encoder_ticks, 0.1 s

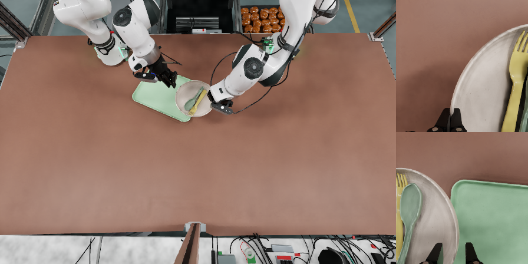R joints 20 -9 28 -139 22 147 51, 352 -109 244, 10 30 -95, -31 -89 -32, 26. L joints -28 14 -14 -120 -21 137 -7, 421 94 177, -12 -30 -95, -32 -89 32, 4. Camera 865 31 1042, -33 -2 -94, 0 100 -2
2274,1946,2365,467,2300,3720,2625,26,1727,2202,1893,683,1812,3608,1968,4

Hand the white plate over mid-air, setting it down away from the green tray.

2270,2012,2381,471,2264,3774,2652,26,1727,2202,1893,683,1812,3608,1969,0
